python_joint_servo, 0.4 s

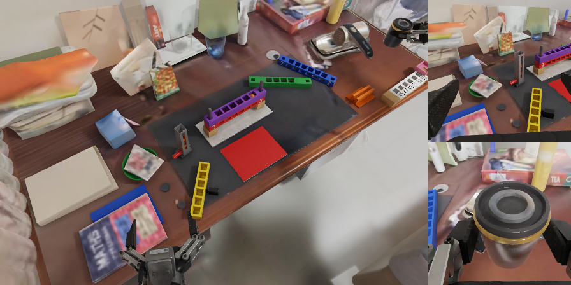R joints -132 -19 85 48 92 -10 -39, 698 -626 190, 89 19 -42, 21 -98 0, 62. L joints 124 -35 -108 -138 -87 32 3, 425 333 272, 92 -26 -28, -27 -96 -1, 100. Camera 231 308 814, 47 -22 -86, -44 -90 -1
right.servo_j([-2.310, -0.336, 1.481, 0.841, 1.613, -0.168, -0.672])
right.gripper.move(0.062)
left.servo_j([2.168, -0.608, -1.886, -2.411, -1.514, 0.562, 0.050])
left.gripper.move(0.100)

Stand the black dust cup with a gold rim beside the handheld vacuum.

right.servo_j([-2.491, -0.417, 1.481, 0.640, 1.723, -0.069, -0.762])
right.gripper.move(0.021)
